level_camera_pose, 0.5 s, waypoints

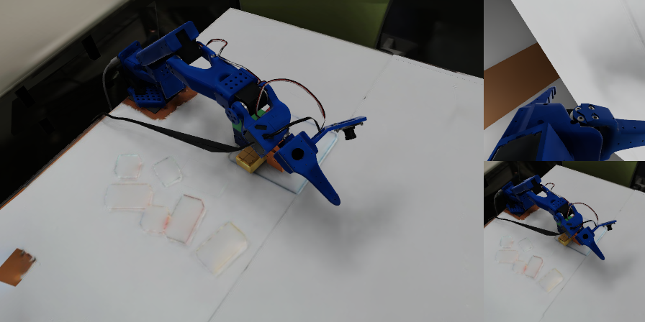R 66 449 271, 59 48 -65, 5 78 62, 115. Camera 536, -9 80 59, 99 11 0
R516612318559548435505578562115

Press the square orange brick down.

R515619318556555438500575567115
